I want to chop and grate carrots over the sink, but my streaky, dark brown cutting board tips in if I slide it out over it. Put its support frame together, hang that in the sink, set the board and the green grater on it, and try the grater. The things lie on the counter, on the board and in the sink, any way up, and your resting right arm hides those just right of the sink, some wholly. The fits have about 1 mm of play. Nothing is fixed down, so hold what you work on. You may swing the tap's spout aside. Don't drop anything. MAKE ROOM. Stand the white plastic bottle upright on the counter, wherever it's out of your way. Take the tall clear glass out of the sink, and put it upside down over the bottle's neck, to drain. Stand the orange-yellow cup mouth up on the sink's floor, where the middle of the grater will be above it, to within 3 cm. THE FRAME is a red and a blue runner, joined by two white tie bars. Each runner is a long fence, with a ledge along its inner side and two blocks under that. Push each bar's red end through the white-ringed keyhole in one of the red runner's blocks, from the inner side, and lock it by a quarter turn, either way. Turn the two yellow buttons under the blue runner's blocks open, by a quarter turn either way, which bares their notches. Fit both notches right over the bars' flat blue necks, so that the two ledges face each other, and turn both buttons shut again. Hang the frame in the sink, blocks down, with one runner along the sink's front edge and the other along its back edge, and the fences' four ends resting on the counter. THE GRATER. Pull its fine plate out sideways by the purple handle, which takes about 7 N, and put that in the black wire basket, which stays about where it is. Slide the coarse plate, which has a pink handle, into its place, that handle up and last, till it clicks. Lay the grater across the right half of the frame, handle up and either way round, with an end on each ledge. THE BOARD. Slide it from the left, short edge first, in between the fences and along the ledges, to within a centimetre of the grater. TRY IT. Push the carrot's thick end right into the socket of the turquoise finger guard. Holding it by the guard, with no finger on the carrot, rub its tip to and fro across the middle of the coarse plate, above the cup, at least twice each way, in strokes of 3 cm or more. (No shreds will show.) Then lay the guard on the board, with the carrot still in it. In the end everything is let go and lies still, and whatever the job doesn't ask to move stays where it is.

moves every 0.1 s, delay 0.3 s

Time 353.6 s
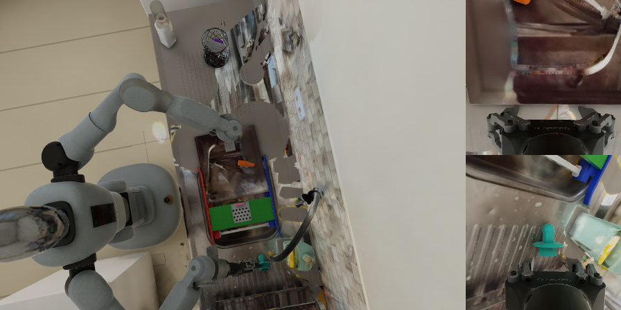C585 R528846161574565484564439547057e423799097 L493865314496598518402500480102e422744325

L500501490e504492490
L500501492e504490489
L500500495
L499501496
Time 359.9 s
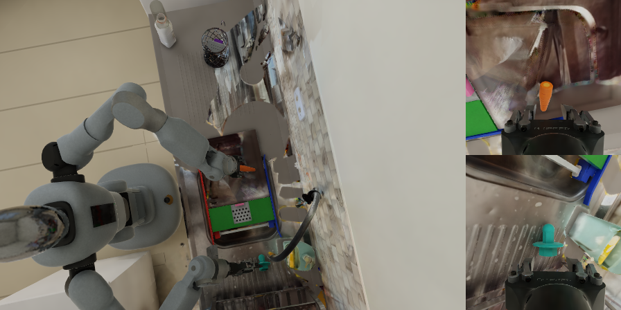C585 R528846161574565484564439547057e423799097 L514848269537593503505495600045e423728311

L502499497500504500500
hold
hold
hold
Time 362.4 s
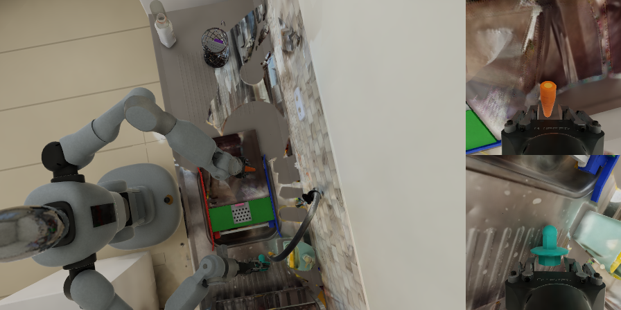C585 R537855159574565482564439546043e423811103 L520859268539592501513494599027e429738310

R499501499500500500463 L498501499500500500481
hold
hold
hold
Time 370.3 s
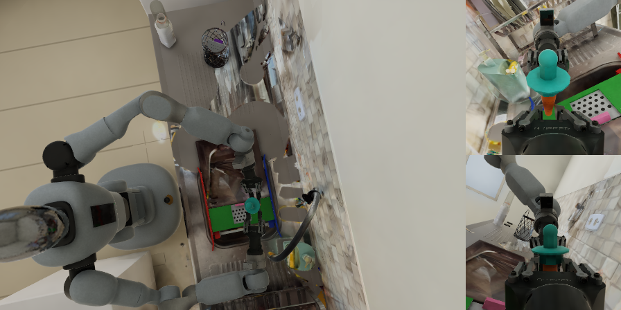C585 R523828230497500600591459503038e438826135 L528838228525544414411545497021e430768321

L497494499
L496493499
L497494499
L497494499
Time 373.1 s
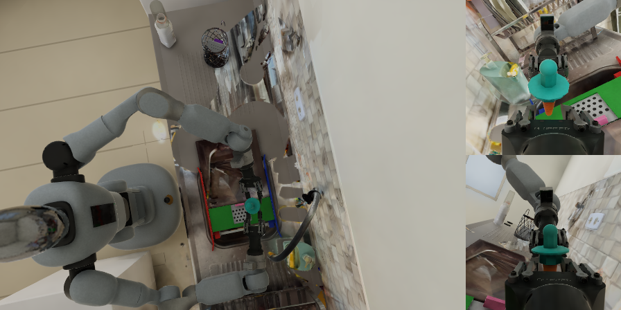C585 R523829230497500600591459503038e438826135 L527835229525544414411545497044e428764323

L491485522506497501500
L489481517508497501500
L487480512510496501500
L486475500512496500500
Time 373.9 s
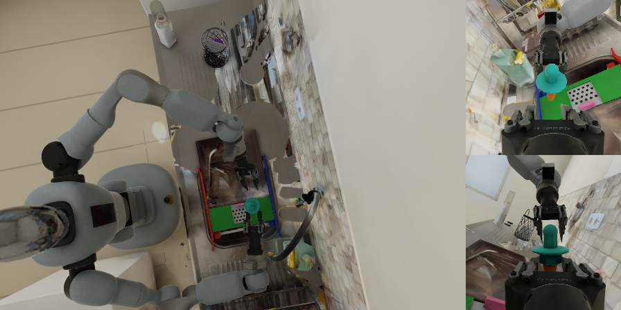C585 R523828230497500600591459503038e438826135 L521821243533562429410544496044e417745331

L486482476511496501500
L491488481508497500500
L494492486505498499500
L496499494
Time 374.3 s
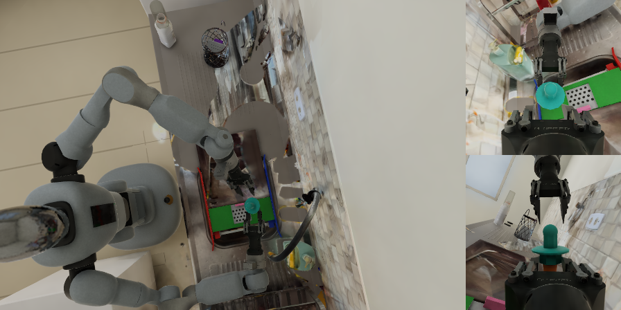C585 R523828230497500600591459503038e438826135 L517814237538572442410544496048e414734329

L497500496
L499500498
hold
hold
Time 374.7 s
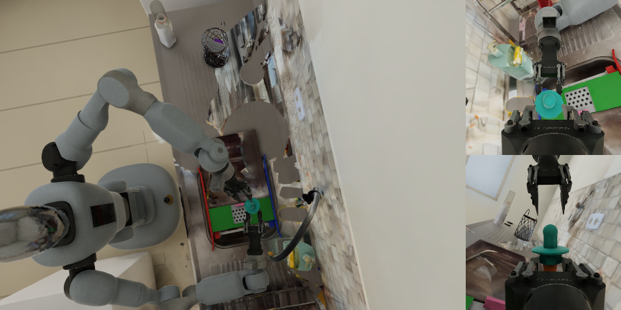C585 R523828230497500600591459503038e438826135 L515811233540576448411545496048e415729325

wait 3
L502504498
L503508496499501501500
L506516492
L509518492498501502500
L507512494
L507509497
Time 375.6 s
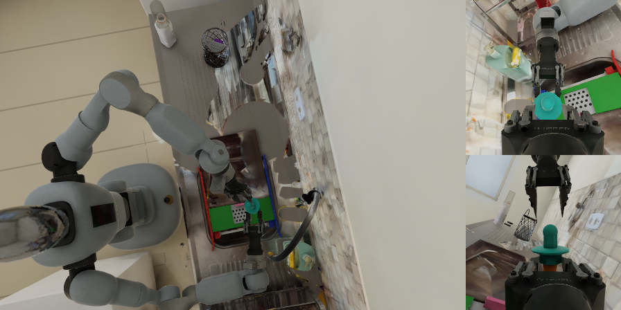C585 R523828230497500600591459503038e438826135 L515813231539576447410544497048e416730324

L507508495
L505509494
L505507496
L505505497
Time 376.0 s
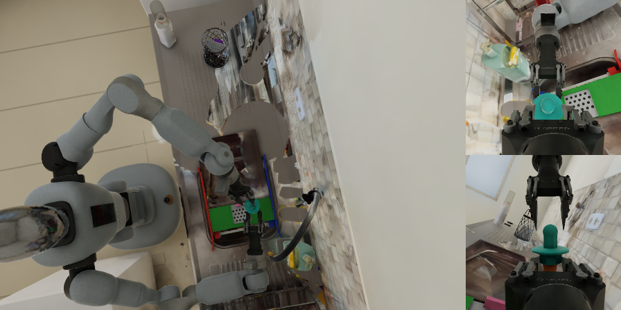C585 R523828230497500600591459503038e438826135 L518818228537576446410543498048e420733321

L504506497
L503505497
L503503498
L503503498
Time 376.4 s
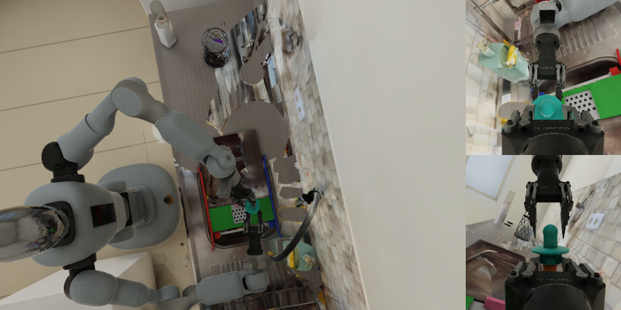C585 R523828230497500600591459503038e438826135 L519821226537576446410543498048e422735319

L504504498
L503504498
L502502499500500500460
L502500500500500500460
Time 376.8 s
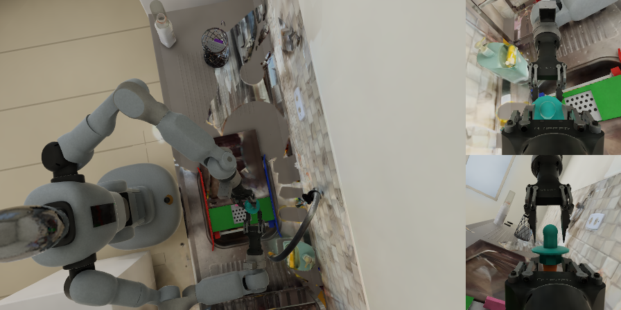C585 R523828230497500600591459503038e438826135 L520822225537576446410543498048e423735318

L502500500500500500463
L500501500500500500475
L500501500500500500475
L500500500500500500475
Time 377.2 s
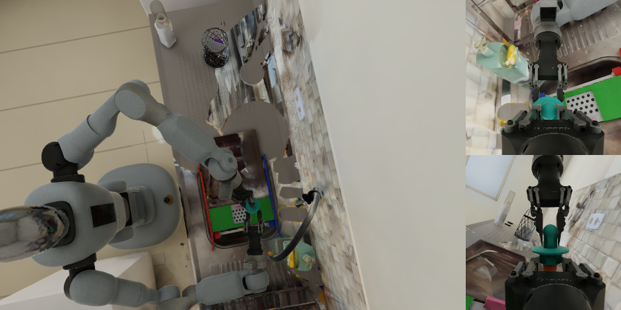C585 R523828230497500600591459503038e438826135 L520823225537576446410543498027e424736318

L500500500
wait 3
R501500500500500500527
R501500500500500500527
R500500500500500500524
R500501499500500501509
hold
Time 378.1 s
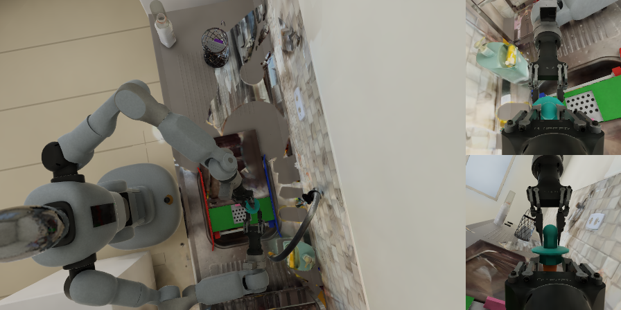C585 R523828230497500600591459503047e438826135 L520823225537576446410543498027e424736318

hold
R500502500
hold
R500501499501502499500
R500501498502505499500
R498501496503511497500
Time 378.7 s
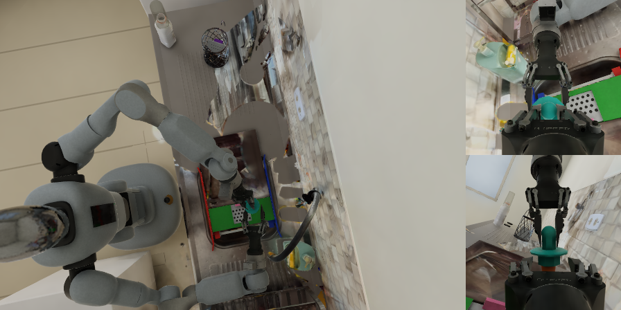C585 R523828230497500600591459503063e437826134 L520823225537576446410543498027e424736318

R497499494505516496500e464515469
R492500491505517496500e458514467
R490501491503516496500
R488501485501516499500
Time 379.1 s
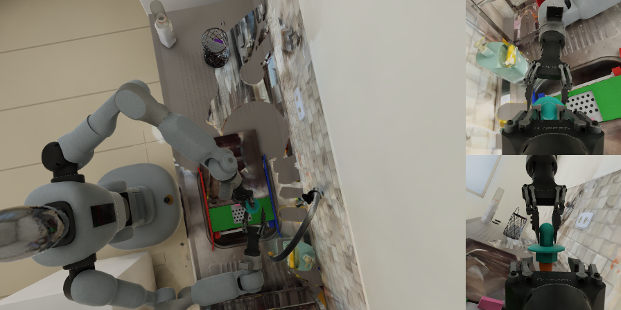C585 R525828228510496599590457489063e431830130 L520823225537576446410543498027e424736318

R486500478499516501500
R484502472497516503500 L498502498500500503490
R482502471496516504500 L495504495500499505490
R482503470496516505500e459480461 L490507489500498510490
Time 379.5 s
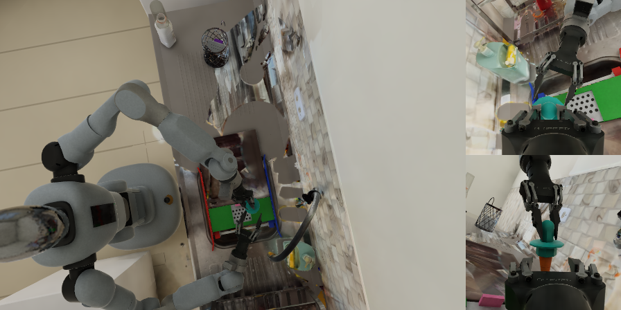C585 R524830222535493594583456466063e414834118 L520823225537576446410543498027e424736317

R482502470496516505500e462474462 L484511485501497515490
R482503470495516505500 L483512482501496517490
R482502474495514505500 L484510483501496517490
R486500486498508503500 L491507489501498511490
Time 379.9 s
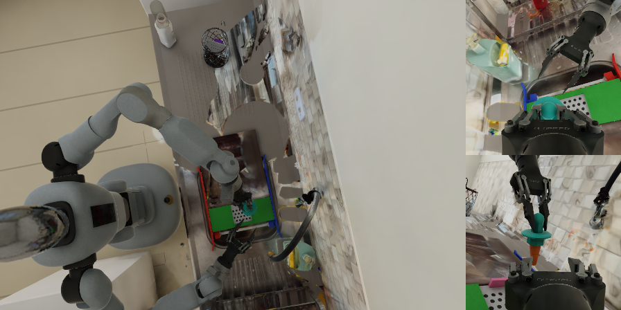C585 R520833208557501582575460448063e397830104 L516825222529580447405532496027e426736314

R489498488498507502500 L495506492501498508490
R491500485498509503500 L494508493500498508490e508510491
R490499487498508502500 L493509491500498508490e508510491
R492498492499505501500e492487491 L495507494500498506490
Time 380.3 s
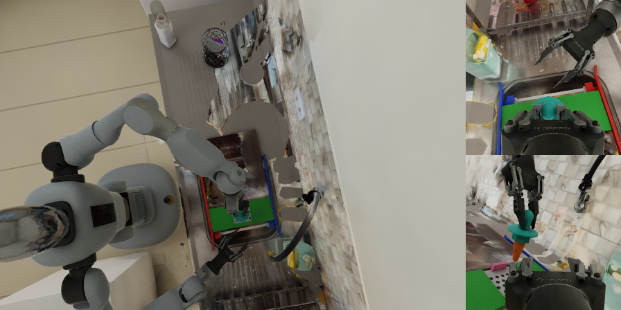C585 R515836197572511569567462436063e386822095 L510829216514585450401512492027e431737306

R494498494499504501500e496489492 L497506495500499504490
R495498495499503501500 L498507497500499503490
R495498498 L497508498
R497497497500502500500 L498507498500500502490
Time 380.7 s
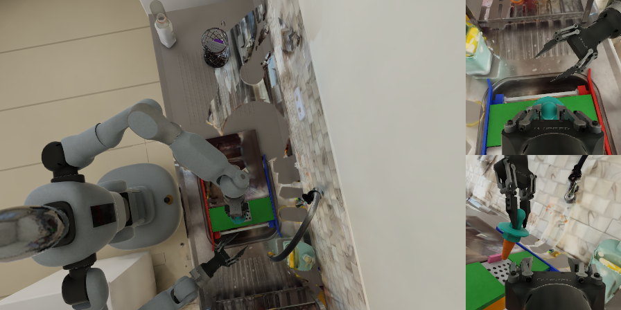C585 R513836192577514562562462431063e382818092 L507832213508586450400504491027e433739303

R497497497 L498507498500500503490
R497497501 L499508499
R498497501 L500507501
R499496502 L500506501
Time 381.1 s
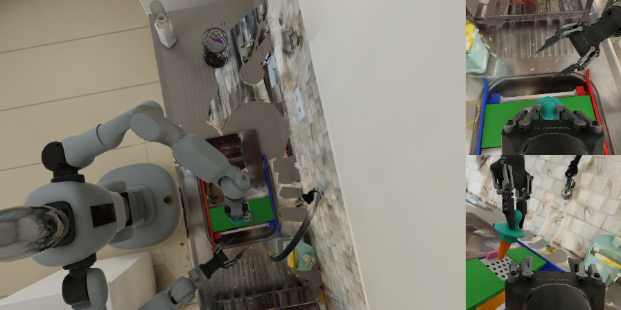C585 R512837190579516559560463430063e380816091 L507834212506587450400501490027e434741302

R499496502 L500504500
R499496502 L500503500
R499496502
R499497502
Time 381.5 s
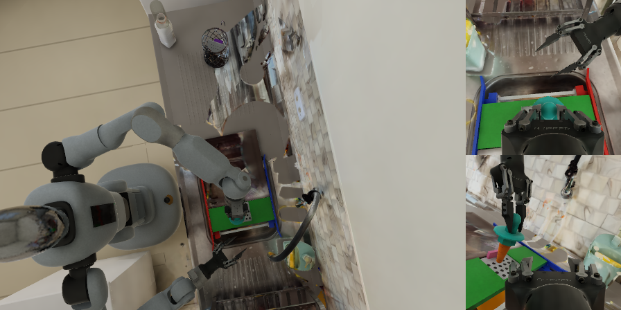C585 R512837189579516559560463429063e380816091 L506836212505587450400500490027e434742301

R499498501
hold
hold
hold
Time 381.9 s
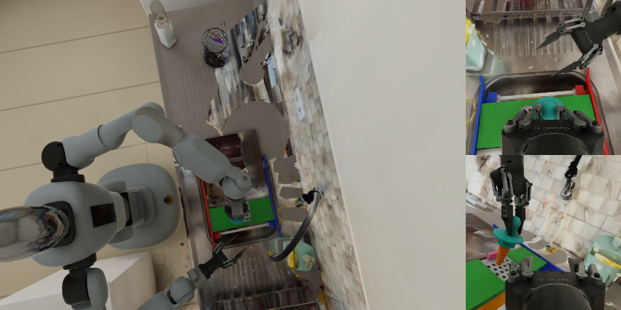C585 R511836190579516559560463429063e380816091 L506837212504587450400499490027e435742301

hold
L500501500
L500503500
L501504500
L501504500
L501503500
L500503500
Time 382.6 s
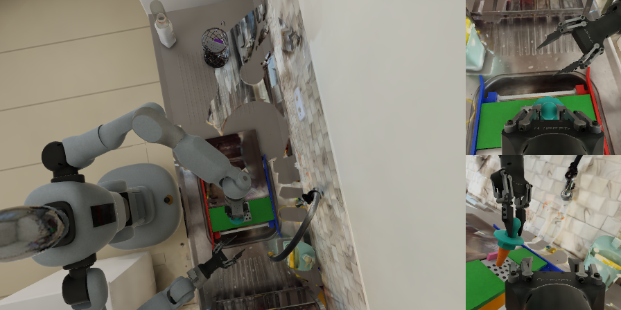C585 R511836190579516559560462429063e380816091 L507837212504587450400499490027e435743301

L500503500
L500503500
L500503500
L500503500
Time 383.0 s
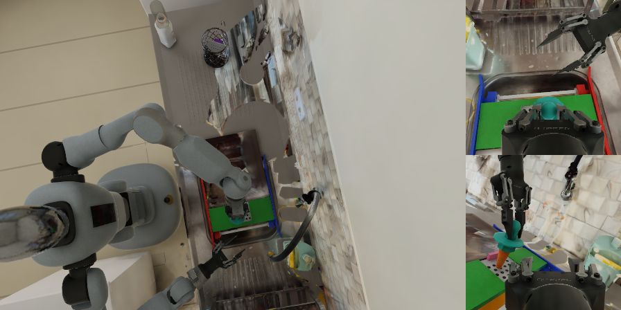C585 R511836190579516559560462429063e380816091 L507838212504587450401499490027e435743301

L500503500
L500504500
L500504500
L499505501
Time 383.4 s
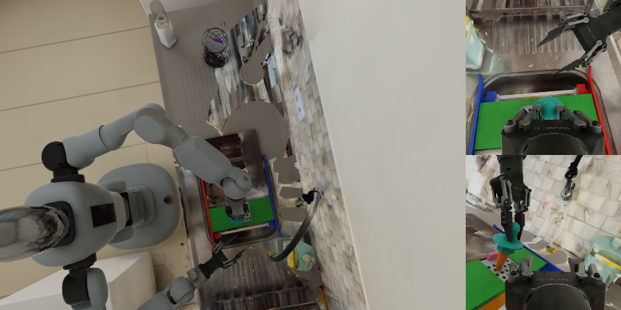C585 R511836190579516559560462429063e380816091 L507840212504587450401499490027e435744301

L500500500
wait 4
L499502501
L499503502
L505502503
L510502504
L520502506
L527502507
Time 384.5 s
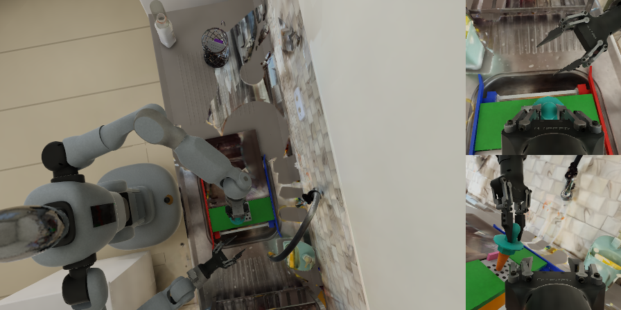C585 R511836190579516559560462429063e380816091 L507840212504587450400499490027e436745300

L530503509
L530503510e508519487
L523503509e506517493
L516502507
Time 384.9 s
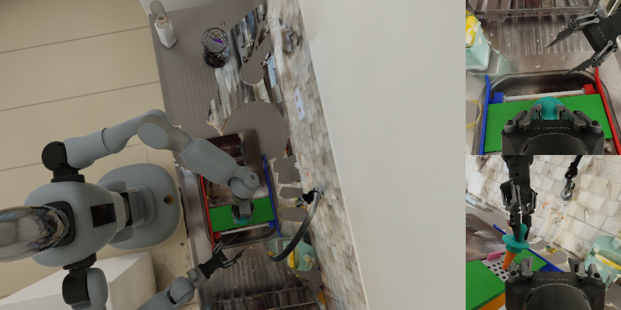C585 R511836190579516559560462429063e380816091 L514840212503586450400499491027e438747296

L504503504
L497503501
L486503499
L478503497
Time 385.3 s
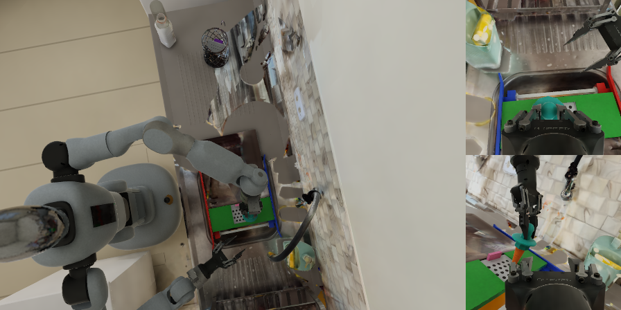C585 R511836190579516559560462429063e380816091 L521840214504586450400499490027e440752293

L470503495e492496523
L467503493e492497522
L467503492
L468503492
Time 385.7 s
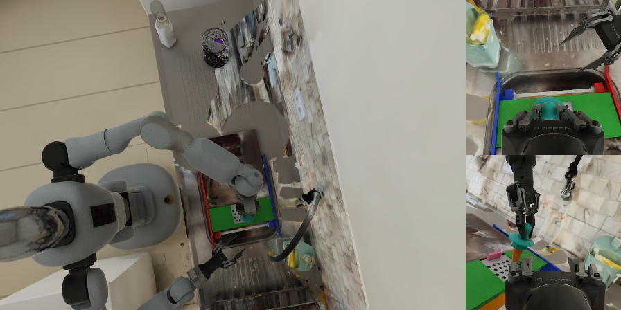C585 R511836190579516559560462429063e380816091 L517840214506587450401501489027e438750297

L475503494
L481503496
L492503499
L499503500
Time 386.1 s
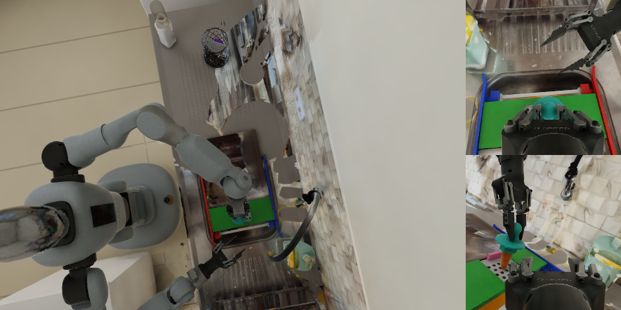C585 R511836190579516559560462429063e380816091 L508840212506587450401501489027e436748304

L510503503e504498490
L519503505e506501486
L525503509
L529502509
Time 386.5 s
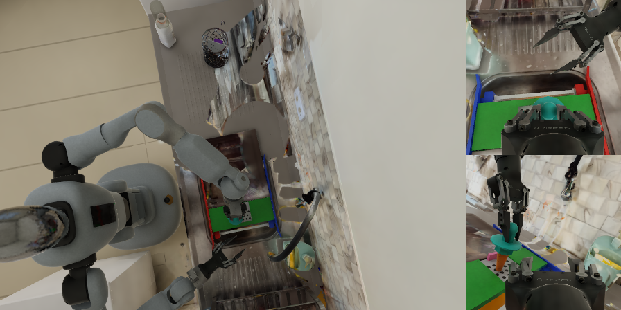C585 R511836190579516559560462429063e380816091 L506840211505586450400500490027e435748304

L530503510
L529503510
L522503509
L516503507
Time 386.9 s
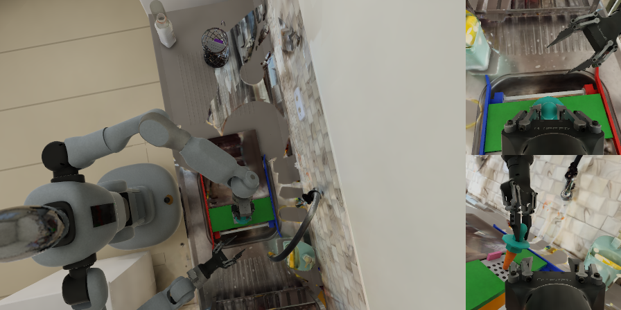C585 R511836190579516559560462429063e380816091 L514840212503586450400499491027e438750298

L505503505
L497503502e499504509
L486503500e496501518
L478503496
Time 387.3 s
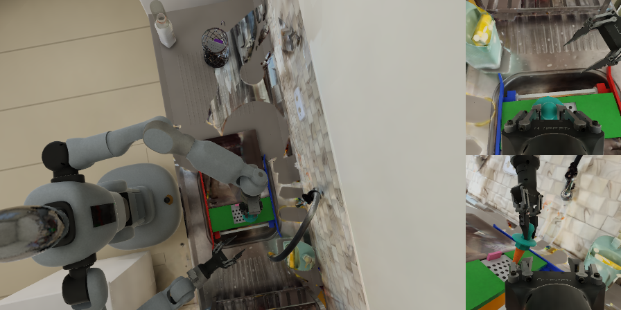C585 R511836190579516559560462429063e380816091 L521840214504586450400499490027e440753293

L470503494
L467503492
L467503493
L468503493
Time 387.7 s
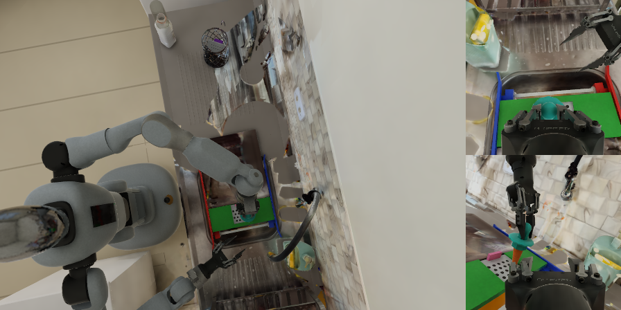C585 R511836190579516559560462429063e380816091 L517840214506587450401501489027e438752298

L475503495
L481503496
L492503498
L499503500e501494494
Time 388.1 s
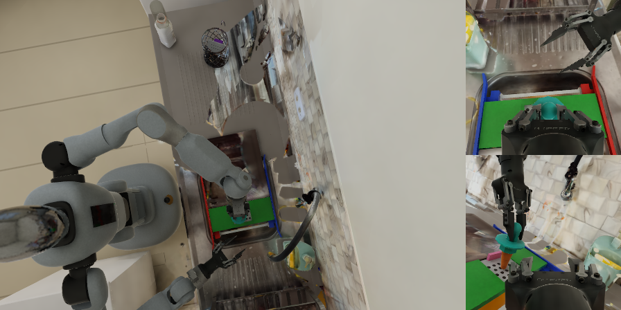C585 R511836190579516559560462429063e380816091 L508840212506587450401501489027e436750304

L510503503e503496489
L518503506
L526503508
L529502509
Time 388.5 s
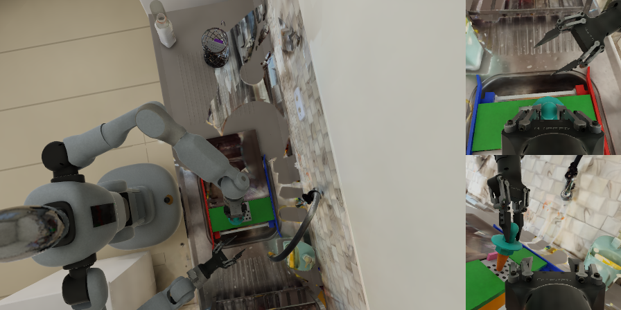C585 R511836190579516559560462429063e380816091 L506840211505586450400500490027e436749304

L530503510
L529503510
L522503509
L516503508
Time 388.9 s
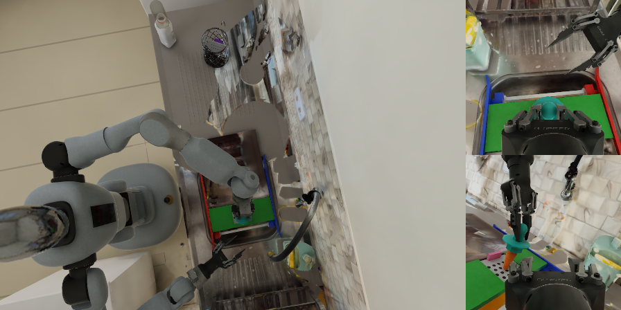C585 R511836190579516559560462429063e380816091 L514840212503586450400499491027e438750298

L504503505
L496503502
L486503499e496501517
L478503497e494500522
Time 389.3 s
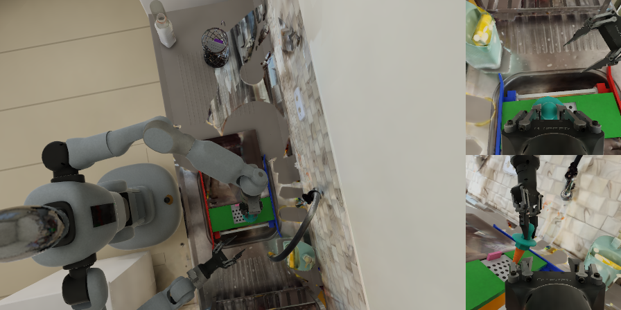C585 R511836190579516559560462429063e380816091 L521840214504586450400499490027e440753294

L470503493
L468503493
L476503494
L479503495
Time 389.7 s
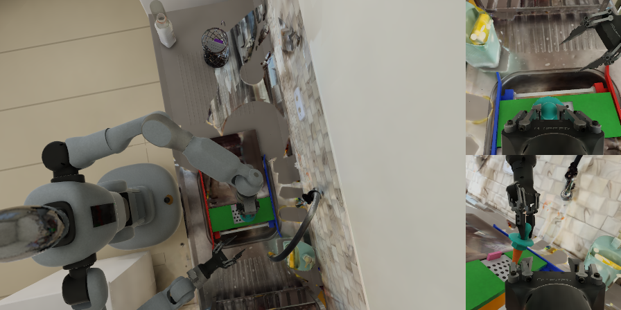C585 R511836190579516559560462429063e380816091 L516840214506587450401501489027e438753299

L481503496
L479503496
L485503497
L487503498e497491501
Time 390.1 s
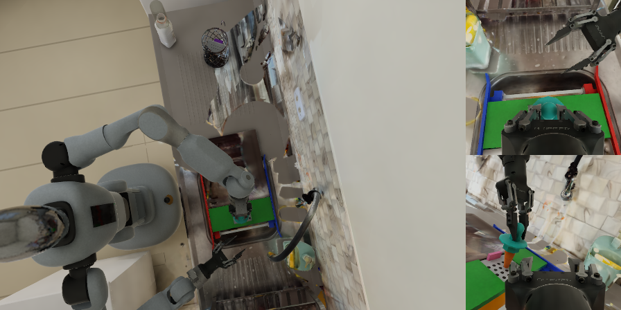C585 R511836190579516559560462429063e380816091 L510840212506587450401501489027e436751303

L488503498e497490500
L490503499
L495503499
L500503501
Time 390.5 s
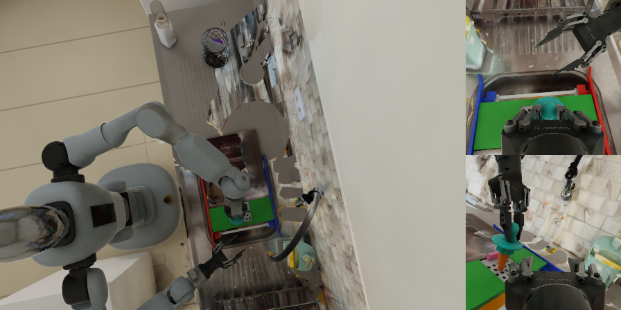C585 R511836190579516559560462429063e380816091 L506840212506586450401500489027e435749305

L502503502
L503503502
L504503502e501496494
L502503502e501496495
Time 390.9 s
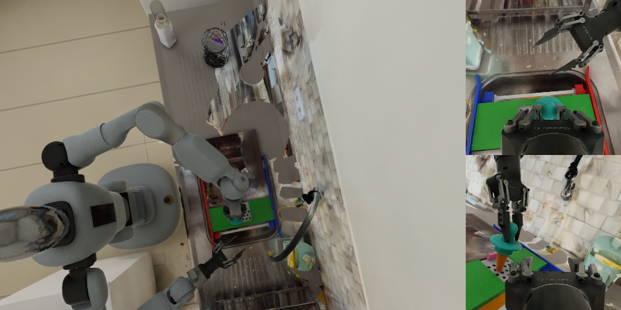C585 R511836190579516559560462429063e380816091 L505840211505586450400500490027e435748304

L500503502
L499502502
L499502502
L499503501
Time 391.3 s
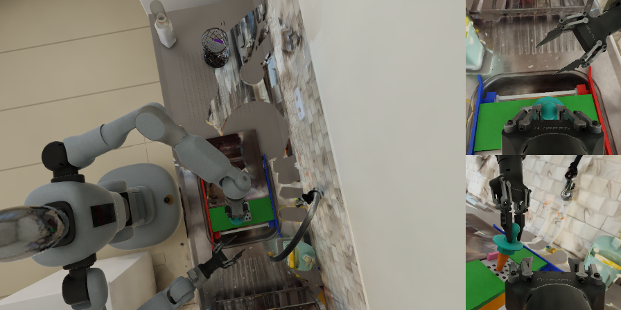C585 R511836190579516559560462429063e380816091 L507840211505586450400500490027e435747303

L499503501
L498502501
L498502501
L499502501
L499498501
L499493501
L499485504501500498490
L499478504501501495490
L498480511502501489490
L496487516503502485490
